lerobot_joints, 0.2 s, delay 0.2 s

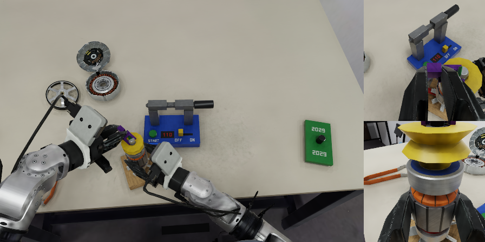R joints -17 -7 34 2 15 7 6, 334 68 93, 71 70 -3, 70 -71 0, 44. L joints -55 68 -41 -6 -66 36 -26, 352 85 175, 49 -73 -48, -84 -54 -4, 13. Camera 60 31 687, 48 -12 -87, -25 -97 0
{"right_j1.pos": -17.2, "right_j2.pos": -7.0, "right_j3.pos": 33.9, "right_j4.pos": 1.9, "right_j5.pos": 14.5, "right_j6.pos": 7.3, "right_j7.pos": 6.1, "right_grip.pos": 53, "left_j1.pos": -54.9, "left_j2.pos": 68.4, "left_j3.pos": -41.1, "left_j4.pos": -5.7, "left_j5.pos": -66.5, "left_j6.pos": 35.6, "left_j7.pos": -26.5, "left_grip.pos": 16}

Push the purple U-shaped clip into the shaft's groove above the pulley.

{"right_j1.pos": -17.2, "right_j2.pos": -7.0, "right_j3.pos": 34.0, "right_j4.pos": 1.9, "right_j5.pos": 14.5, "right_j6.pos": 7.2, "right_j7.pos": 6.1, "right_grip.pos": 0, "left_j1.pos": -53.7, "left_j2.pos": 69.5, "left_j3.pos": -40.4, "left_j4.pos": -10.1, "left_j5.pos": -69.1, "left_j6.pos": 37.2, "left_j7.pos": -23.1, "left_grip.pos": 0}
